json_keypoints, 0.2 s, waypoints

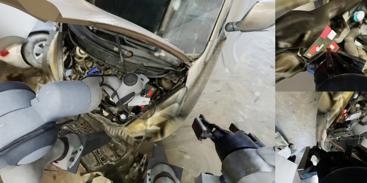R 345 -362 1204, 48 2 -88, 3 100 3, 88. L 443 -43 741, -1 -3 -100, -34 94 -2, 5. Camera 305 -181 1631, 17 18 -97, 26 -96 -13
{"right": {"points": [287.7, -364.3, 1309.7, 343.8, -416.1, 1202.6, 347.0, -308.7, 1206.3]}, "left": {"points": [445.0, -39.0, 861.4, 439.1, -30.9, 741.2, 447.6, -54.4, 741.7]}}

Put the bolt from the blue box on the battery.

{"left": {"points": [445.6, -41.5, 858.8, 441.9, -32.2, 738.8, 449.2, -51.3, 738.9]}}
